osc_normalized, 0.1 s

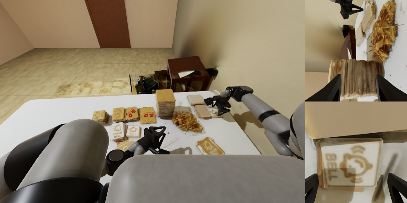R 534 -375 28, -3 -1 -100, 100 8 -3, 80. L 315 9 136, 63 -75 -20, -31 0 -95, 39. Base. Camera 66 59 603, 69 0 -72, 0 -100 0

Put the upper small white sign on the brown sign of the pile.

[0.008, -0.010, -0.020, 0.002, -0.007, -0.010, -0.81, 0.000, 0.000, 0.000, 0.000, 0.000, 0.000, 0.10, 0.000, 0.000, 0.000]
